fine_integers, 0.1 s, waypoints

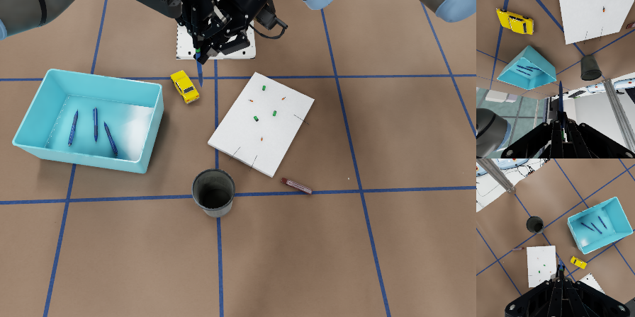R 406 -38 361, 0 0 -100, -58 -81 0, 0. L 400 -34 315, 57 -64 -51, 75 66 0, 10. Camera 847 -9 802, -41 7 -91, 6 100 5
40558,-3785,36119,-29891,9569,-30,0,39969,-3429,31533,8830,19570,-5029,998

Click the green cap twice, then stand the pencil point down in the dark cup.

40527,-3780,35938,-29866,9470,-58,0,39925,-3475,31586,8725,19610,-5048,0
